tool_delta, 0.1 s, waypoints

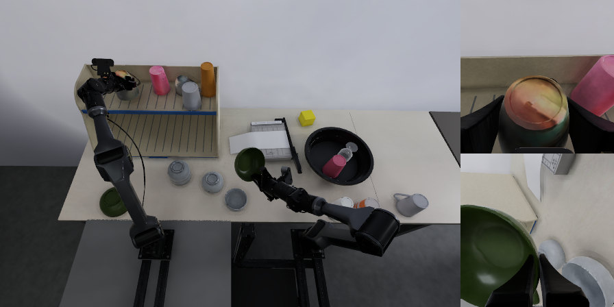R 120 864 410, -56 50 66, 29 86 -41, 6. L -434 690 774, 9 52 85, 99 0 -10, 69. Camera 1017, 2 86 52, 100 -2 0

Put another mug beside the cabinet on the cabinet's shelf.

R492484505514498504494 L507519540492506505459
